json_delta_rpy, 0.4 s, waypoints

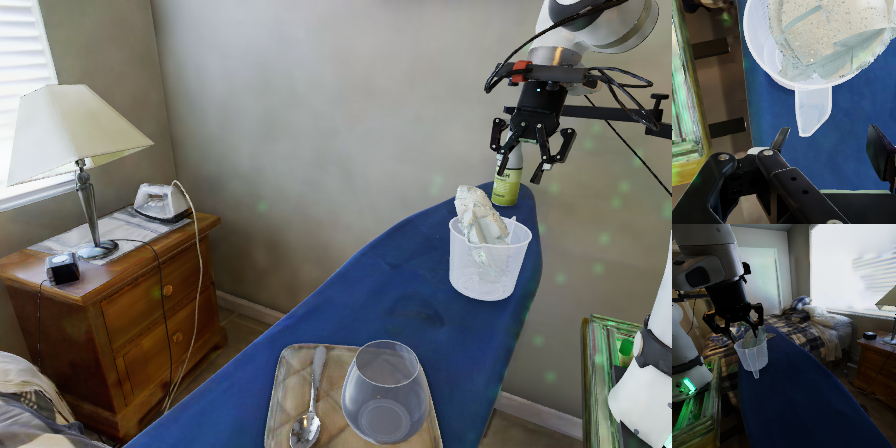R 251 -237 185, 10 36 -93, 98 -22 2, 61. Camera 211 595 425, 40 -82 -41, -90 -44 1

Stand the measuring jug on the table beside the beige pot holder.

{"arm": {"position": {"x": 4.8, "y": 26.1, "z": -78.7}, "rotation": {"roll": 2.4, "pitch": 0.5, "yaw": 1.2}, "grip": 0.68}}
